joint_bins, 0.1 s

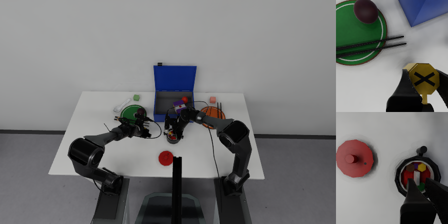R joints 39 109 -71 16 47 -58, 269 -13 72, 0 28 -96, 100 -3 -1, 22. L joints -23 85 -35 3 16 -3, 281 168 72, 42 -19 -89, -42 -91 0, 43. Camera -194 15 988, 55 1 -83, 1 -100 -1

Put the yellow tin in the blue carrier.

124 112 144 123 127 146 56 127 133 105 128 145 127 71
